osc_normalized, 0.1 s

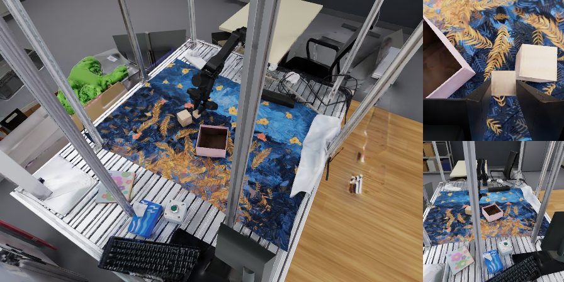R 517 -107 103, 51 -12 -85, -31 -95 -5, 26. Camera 1243 407 1030, -51 -31 -80, -51 86 0

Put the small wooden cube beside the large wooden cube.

[-0.075, -0.054, -0.026, 0.000, 0.001, -0.046, 1.00]
